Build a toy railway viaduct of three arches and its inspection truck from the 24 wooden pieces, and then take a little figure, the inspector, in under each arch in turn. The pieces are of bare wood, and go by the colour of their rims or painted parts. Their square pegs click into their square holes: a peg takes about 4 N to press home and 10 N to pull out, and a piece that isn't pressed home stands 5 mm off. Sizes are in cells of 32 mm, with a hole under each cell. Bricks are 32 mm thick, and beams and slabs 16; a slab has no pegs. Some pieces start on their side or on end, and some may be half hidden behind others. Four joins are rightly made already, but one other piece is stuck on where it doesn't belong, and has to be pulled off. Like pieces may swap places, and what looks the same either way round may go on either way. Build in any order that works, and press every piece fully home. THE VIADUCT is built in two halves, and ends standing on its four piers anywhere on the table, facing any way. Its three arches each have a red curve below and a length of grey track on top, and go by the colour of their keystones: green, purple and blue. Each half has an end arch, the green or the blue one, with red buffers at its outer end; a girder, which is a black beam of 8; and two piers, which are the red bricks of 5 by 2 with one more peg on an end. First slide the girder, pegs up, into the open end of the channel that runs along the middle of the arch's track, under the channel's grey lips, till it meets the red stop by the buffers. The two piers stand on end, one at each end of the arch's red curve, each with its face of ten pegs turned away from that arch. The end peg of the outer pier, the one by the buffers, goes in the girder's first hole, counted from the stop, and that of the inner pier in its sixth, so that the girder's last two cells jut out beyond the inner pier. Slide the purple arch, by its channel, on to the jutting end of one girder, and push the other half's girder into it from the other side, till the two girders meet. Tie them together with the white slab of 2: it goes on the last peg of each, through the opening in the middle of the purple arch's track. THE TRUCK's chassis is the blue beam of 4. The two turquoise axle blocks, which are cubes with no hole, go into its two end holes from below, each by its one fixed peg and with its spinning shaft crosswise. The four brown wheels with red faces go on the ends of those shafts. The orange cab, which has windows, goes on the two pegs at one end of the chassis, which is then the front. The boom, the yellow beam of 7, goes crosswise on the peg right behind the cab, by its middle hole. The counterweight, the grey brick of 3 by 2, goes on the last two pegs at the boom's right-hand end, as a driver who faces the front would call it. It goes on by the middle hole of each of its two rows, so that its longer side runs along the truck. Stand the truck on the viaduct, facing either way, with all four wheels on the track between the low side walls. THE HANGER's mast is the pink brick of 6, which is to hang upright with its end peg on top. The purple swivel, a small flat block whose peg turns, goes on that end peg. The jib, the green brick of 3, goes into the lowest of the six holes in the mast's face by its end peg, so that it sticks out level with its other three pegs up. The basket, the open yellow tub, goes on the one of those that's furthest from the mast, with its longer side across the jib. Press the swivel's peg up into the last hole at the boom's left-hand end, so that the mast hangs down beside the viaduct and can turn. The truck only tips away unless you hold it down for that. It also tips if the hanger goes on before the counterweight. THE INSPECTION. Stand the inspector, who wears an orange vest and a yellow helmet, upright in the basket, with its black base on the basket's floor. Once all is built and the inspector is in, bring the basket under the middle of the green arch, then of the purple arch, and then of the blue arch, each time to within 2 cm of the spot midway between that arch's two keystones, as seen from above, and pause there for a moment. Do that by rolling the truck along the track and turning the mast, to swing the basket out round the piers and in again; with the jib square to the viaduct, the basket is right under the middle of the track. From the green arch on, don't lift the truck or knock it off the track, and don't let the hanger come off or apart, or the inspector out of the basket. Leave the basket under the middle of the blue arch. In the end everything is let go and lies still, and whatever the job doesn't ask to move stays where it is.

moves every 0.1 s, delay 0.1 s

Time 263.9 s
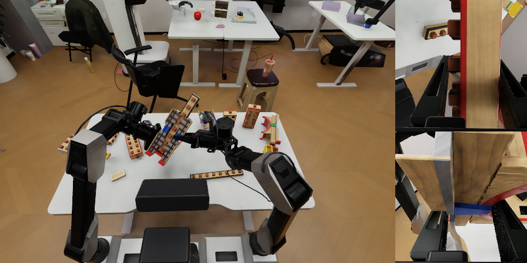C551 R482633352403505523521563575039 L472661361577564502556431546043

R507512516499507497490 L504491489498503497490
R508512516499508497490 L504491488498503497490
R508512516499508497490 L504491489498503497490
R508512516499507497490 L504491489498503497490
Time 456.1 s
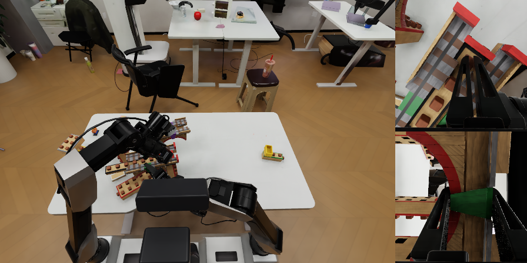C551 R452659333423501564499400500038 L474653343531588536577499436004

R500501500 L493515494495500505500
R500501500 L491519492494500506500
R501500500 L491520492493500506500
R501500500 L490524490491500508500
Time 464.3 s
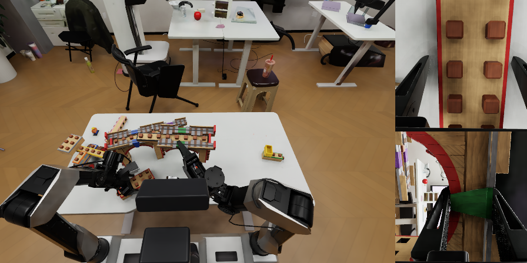C551 R486630340446485583498402481038 L434699331542586529558499418077

L500501499500500500460
L499500499500499500460
L499501499500499500460
L500501499500500500460
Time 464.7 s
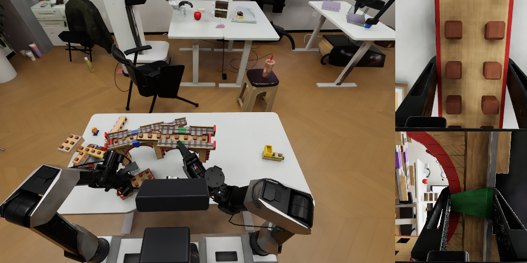C551 R486630340445485583498402481038 L434699331542586529558500418064

L500500499
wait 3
L500491500
L500482500
L498473496497495498490
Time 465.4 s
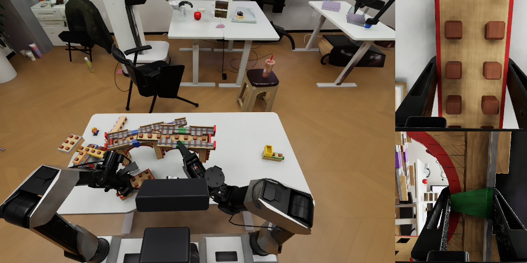C551 R486630340445485582498402481038 L434697329541588526558497418064

L497466496496490496490
L496469492493488494490
L496475490491487493490
L496480489490486494490
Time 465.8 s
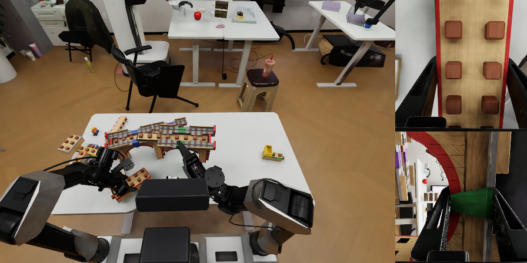C551 R486630340445485582498402481038 L433687325543588522569484430064

L497481489490486494490
L499482491490486493490
L499483492490486493490
L500486494490486493490
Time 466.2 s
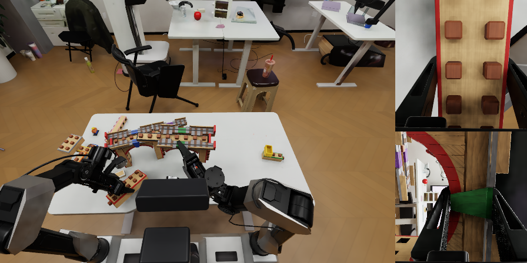C551 R486630340445485582498402481038 L432682320546587517579469447064

L501487496490486493490
L502489499490487493490
L503490501489487493490
L504492502489486493490
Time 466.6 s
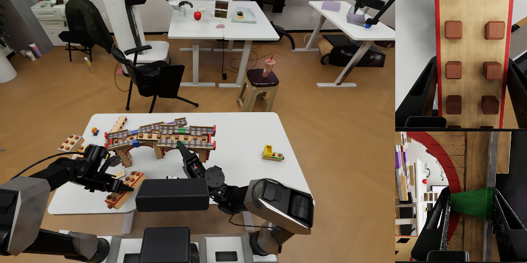C551 R486630340445485582498402481038 L433678318551585513583454469064

L504493503489486493490
L504494503489487493490
L504494504489487493490
L504495504488487493490
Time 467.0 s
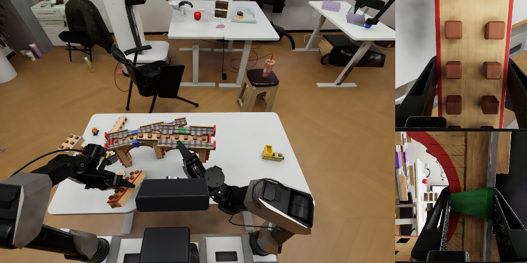C551 R486630340445485582498402481038 L435676318557581510582443494064

L504495505488486493490
L503496505489486493490
L503496505489487493490
L503496504489487493490
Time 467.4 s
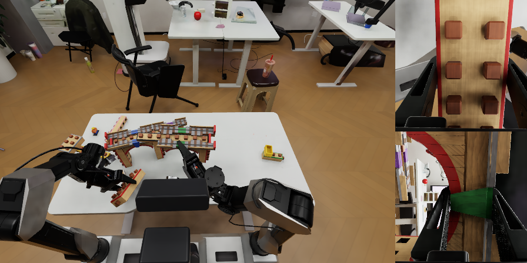C551 R486630340445485582498402481038 L436675319564577507574436521064

L504497504489486493490
L503498504489486493490
L503498504489487493490
L503498504489487494490
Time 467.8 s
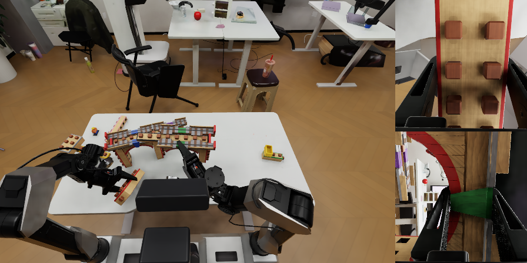C551 R486630340445485582498402481038 L438675320569572508561436546064

L503498504489487494490
L502498504489486493490
L502499504489486493490
L502499504490487493490
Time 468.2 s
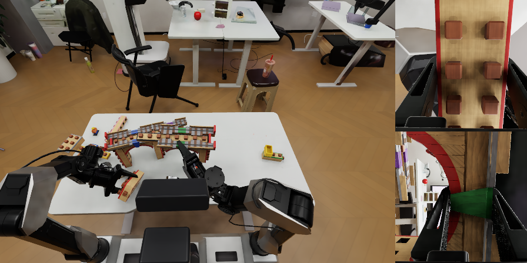C551 R486630340445485582498402481038 L439675321574567509544441568064

L502499504490487493490
L502499504490486494490
L502499504490487494490
L503498505490487493490
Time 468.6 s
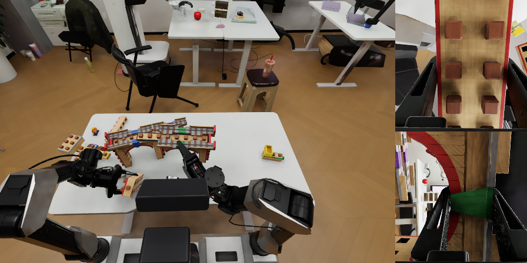C551 R486630340445485582498402481038 L440676322577562513524452584064

L503499507489487493490
L504499509490487494490
L504499510490487494490
L506498511491487494490
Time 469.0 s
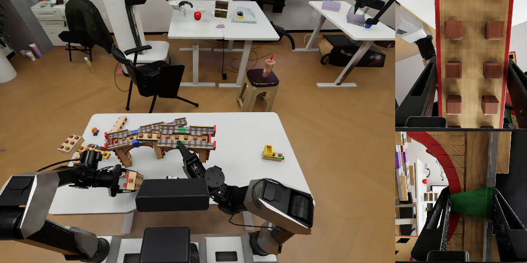C551 R486630340445485582498402481038 L441676325579558519502468595064

L508498513491488494490
L510497515491488494490
L510496517490488494490
L512496518491489493490
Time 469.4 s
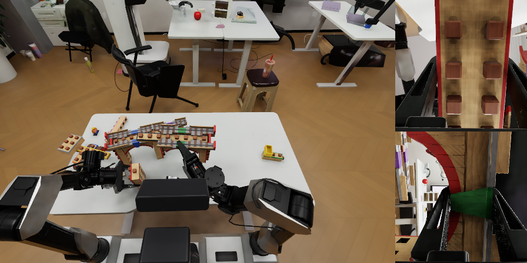C551 R486630340445485582498402481038 L444676331580554526477488597063

L513496519491488493490
L509497511496494496490
L506504506499498498490
L504508506499498498490
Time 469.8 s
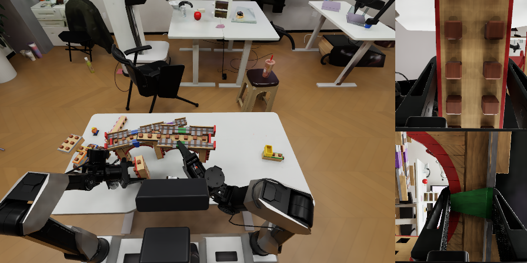C551 R486630340445485582498402481038 L447676335580552530466499594063

L504510505498498498490
L503507504
L502505503
L501504503
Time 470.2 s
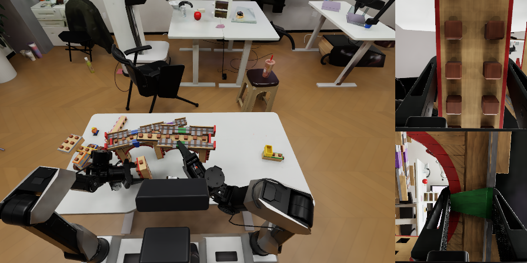C551 R486630340445485582498402481038 L448680337580552530464502593063

L500505502
L500504502
L501503502
L501503502
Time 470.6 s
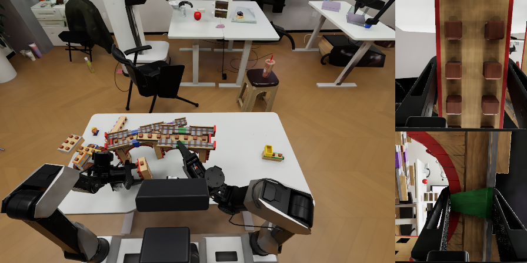C551 R486630340445485582498402481038 L448683337580551530464502593063

L500501502
hold
hold
hold
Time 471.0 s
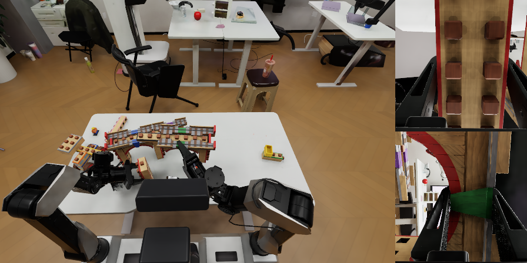C551 R486630340445485582498402481038 L448683337581551531464501593063

L500500501500499500521
L500500501500499500521
L500500501500500500517
hold
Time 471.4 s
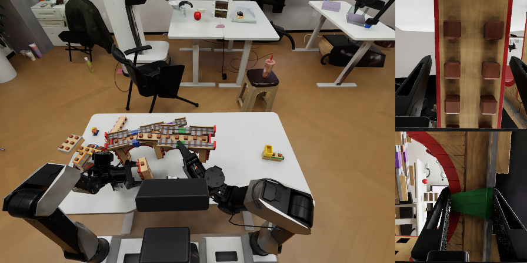C551 R486630340445485582498402481038 L448683337581550531464501593082

hold
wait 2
R496504500498498499490 L494496498
R493508501497495499490 L487492496
R489513502496492499490 L479486494
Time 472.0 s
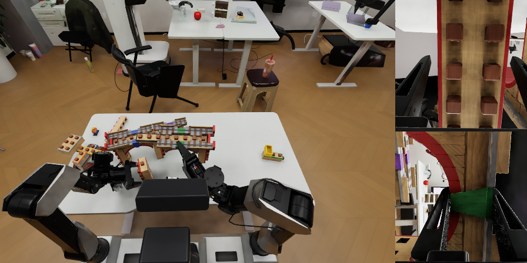C551 R485631340443486581498402482038 L447683336581551530464502593083

R487517503496491499490 L474482493
R486521503495491498490 L477478495499498501460
R486522503494491498490 L482475498499498503460
R487521503494491498490 L493468501499499508460
